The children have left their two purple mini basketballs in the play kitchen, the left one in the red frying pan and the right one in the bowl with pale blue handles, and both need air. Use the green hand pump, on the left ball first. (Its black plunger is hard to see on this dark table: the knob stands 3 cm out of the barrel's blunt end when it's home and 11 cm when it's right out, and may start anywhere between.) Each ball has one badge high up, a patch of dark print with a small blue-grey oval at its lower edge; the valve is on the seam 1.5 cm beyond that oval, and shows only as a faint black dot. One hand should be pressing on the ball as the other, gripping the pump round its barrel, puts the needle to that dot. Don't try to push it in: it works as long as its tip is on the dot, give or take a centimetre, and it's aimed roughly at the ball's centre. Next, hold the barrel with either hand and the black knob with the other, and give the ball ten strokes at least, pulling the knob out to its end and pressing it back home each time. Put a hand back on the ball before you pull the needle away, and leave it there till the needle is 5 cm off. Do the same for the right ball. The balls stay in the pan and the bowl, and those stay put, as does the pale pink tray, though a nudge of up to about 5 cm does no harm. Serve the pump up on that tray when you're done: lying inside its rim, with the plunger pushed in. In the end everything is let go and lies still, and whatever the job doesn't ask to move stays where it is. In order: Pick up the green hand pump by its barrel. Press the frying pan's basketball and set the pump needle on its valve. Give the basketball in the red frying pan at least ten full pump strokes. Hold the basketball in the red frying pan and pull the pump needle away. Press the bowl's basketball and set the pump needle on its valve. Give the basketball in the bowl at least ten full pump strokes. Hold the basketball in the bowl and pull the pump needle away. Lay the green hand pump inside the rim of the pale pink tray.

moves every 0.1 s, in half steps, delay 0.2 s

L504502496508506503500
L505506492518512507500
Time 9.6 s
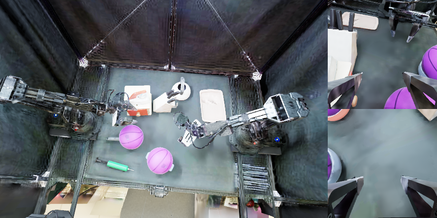C567 R530742314455589510443480420061 L471715333587548497495515599061

L511504481529520508500
L516498473535526510500
L520490469535530510500
L520490465531530510500
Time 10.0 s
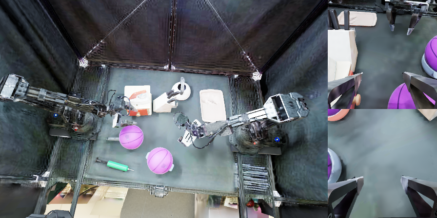C567 R530742314455589510443480420061 L471718331585553497505498600061

L520488463525528508500
L519484461524528506500
L519482459526530504500
L519480457528532504500
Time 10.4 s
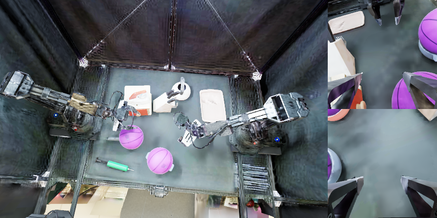C567 R530742314455589510443480420061 L473719325579560494525478594061

L517480455528532502500
L515480453528532502500
L513482451528534502500
L511480453528536502500
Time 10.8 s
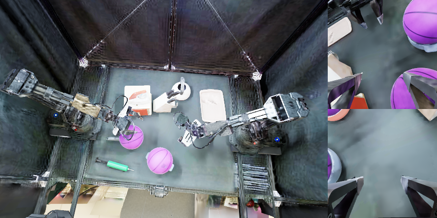C567 R530742314455589510443480420061 L475719318575566490544462581061

L509482453526536502500
L507484451526536502500
L505486452524536502500
L503486452526536502500
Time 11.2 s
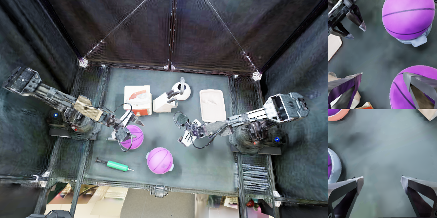C567 R530742314455589510443480420061 L475718311569571486563451560061

L503488454524536502500
L501488452524536502500
L499490454522536503500
L497490452522538503500
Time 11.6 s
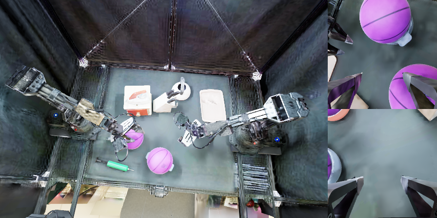C567 R530742314455589510443480420061 L474719304562576484576445534061

L495492454522538505500
L493494454520538505500
L491496457520538505500
L489496457520538505500
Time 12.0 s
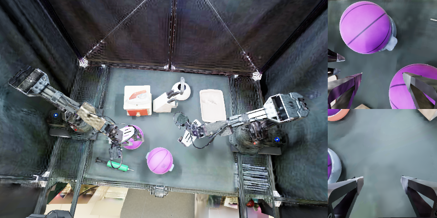C567 R530742314455589510443480420061 L472721298554582482584446505061

L487498457520538505500
L487498459518538505500
L485500459518540505500
L485500461518540505500
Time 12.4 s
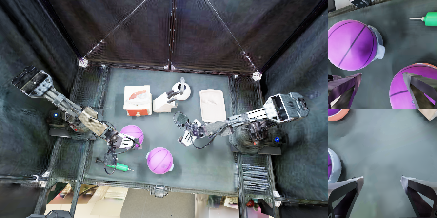C567 R530742314455589510443480420061 L470723292547587482585450481061

L483502461516540505500
L483502463516540507500
L482504465516540507500
L482504465515540507500
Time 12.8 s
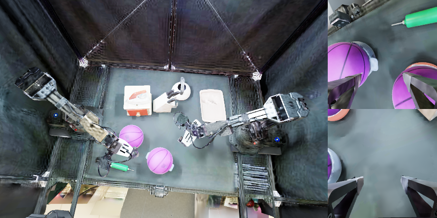C567 R530742314455589510443480420061 L465726286536592484577461450061

L480506465515542507500
L478506467515540509500
L478506469515540509500
L476508470515542509500
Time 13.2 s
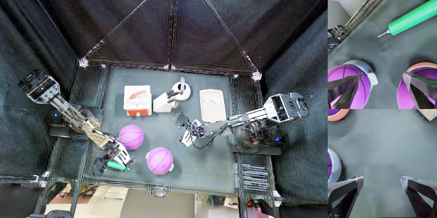C567 R530742314455589510443480420061 L461729282526596486563472428061

L478510471513542509500
L476512474513542509500
L476514476511542511500
L474514476511542511500
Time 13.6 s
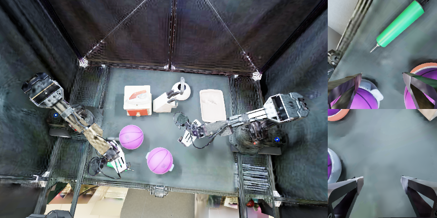C567 R530742314455589510443480420061 L457733279517598490546483413061

L474518478511542511500
L477518480511540511500
L485510485507526508500
L489508487504520506500
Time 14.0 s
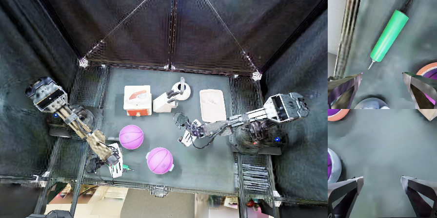C567 R530742314455589510443480420061 L452739276506600496519495402061

L491510489502516504500
L491510489502516504500
L495502488500512502500
L497502490500508500500
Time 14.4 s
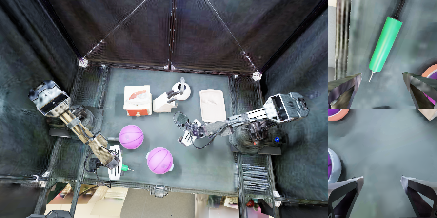C567 R530742314455589510443480420061 L450742276501600500510499400061

L499502492498506500500
L499504492498506500500
L498506494498506500500
L498504494
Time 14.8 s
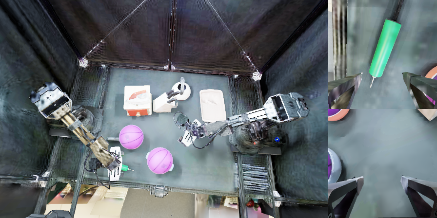C567 R530742314455589510443480420061 L450744275500600501505501400061

L498498496
L498496496
L496494498
L496494498
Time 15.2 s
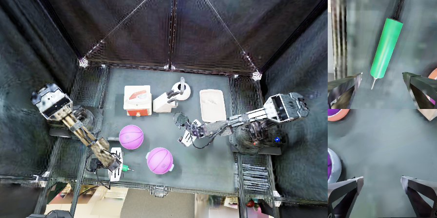C567 R530742314455589510443480420061 L450746275500600500504500400061

L496494498
L496494498
L498494498
L500494498
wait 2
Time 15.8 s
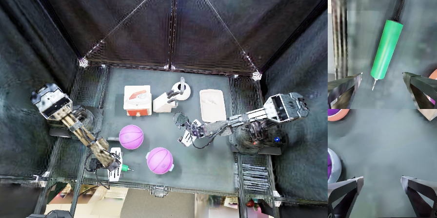C567 R530742314455589510443480420061 L450745274500600500503500400061

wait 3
L498506500500510500500
L498512500500518500500
L498512500500518500500
L498516500500520500500
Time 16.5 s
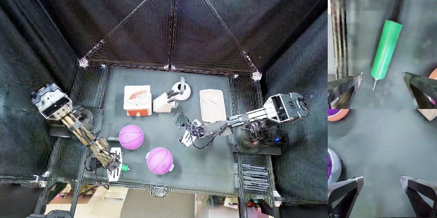C567 R530742314455589510443480420061 L449746274500600500497500400061

L496520500502522500500
L496520498502520502500
L496520498502520502500
L496522500502522502500
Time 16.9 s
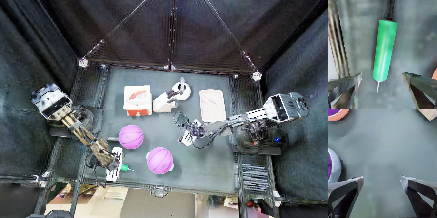C567 R530742314455589510443480420061 L449747274500600499485499401061

L498520502500518500500
L498522500500510500500
L498524502
L500522502
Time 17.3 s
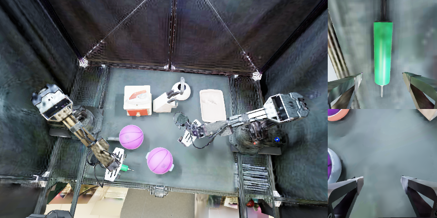C567 R530742314455589510443480420061 L449749274501600499474499403061

L498522500
L500522500
L498520502
L498522502
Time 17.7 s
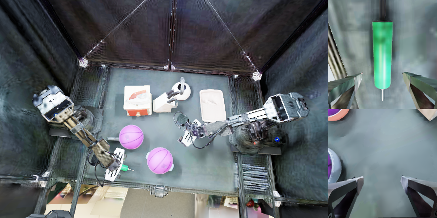C567 R530742314455589510443480420061 L449752274501600499474499404061

L498524502
L498520502
L498520502
L500522502
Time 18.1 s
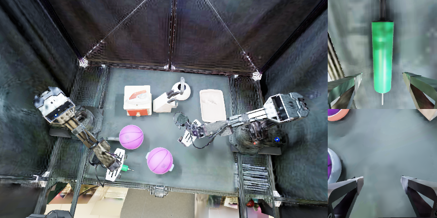C567 R530742314455589510443480420061 L449754274501600499474499404061

L498522502
L498520502
L498520502
L498520502
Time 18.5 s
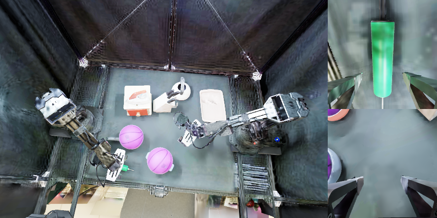C567 R530742314455589510443480420061 L449757274501600499474499404061

L498522502
L498520502
L498520502
L498520502
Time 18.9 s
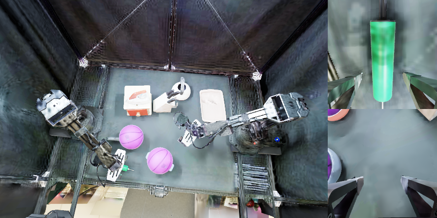C567 R530742314455589510443480420061 L449759274501600499474499404061

L500500500500500500500
L500500500
hold
hold
L500502500
L500500500
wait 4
L500500500500500500460
L500500500500500500460
L500500502500500500460
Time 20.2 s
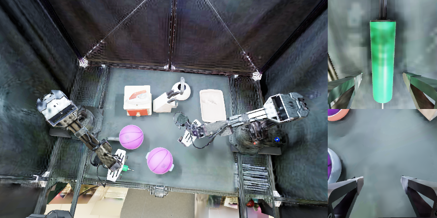C567 R530742314455589510443480420061 L449759274501600499474499404048

L498500500500500500472
L500500502500500500476
L500500500500500500476
L500500500500500500476
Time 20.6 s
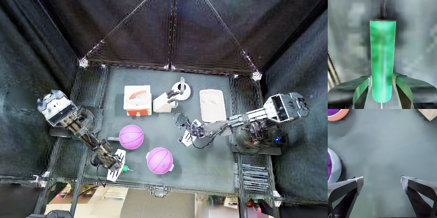C567 R530742314455589510443480420061 L449759274501600498474499404025

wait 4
R500500500500500500471 L504482498500494496490
R500500500500500500471 L508462493497488490490
R500500500500500500483 L511446487493476482490
L513442485491468479490
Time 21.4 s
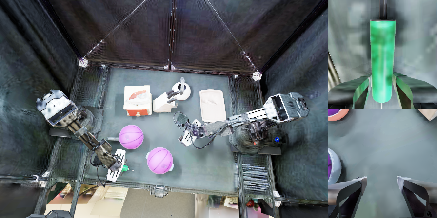C567 R530742314455589510443480420035 L449757274503600498477499403024

L511448487490466477490
L511452489490466477490
R490496501 L511456489488464475490
R480492499500496500500 L509458491486464477490
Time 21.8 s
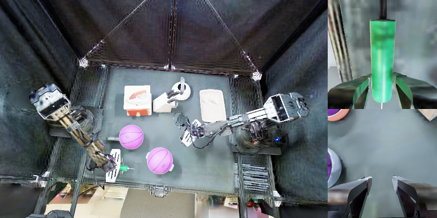C567 R530742314455589510443480420033 L451748272516599496498496400024

R464486498502492502500 L507460491484466477490
R450478499502490504500 L508462495484464477490
R442474500502490504500 L508464495483464479490
R440472502502490502500 L508466495483466479490
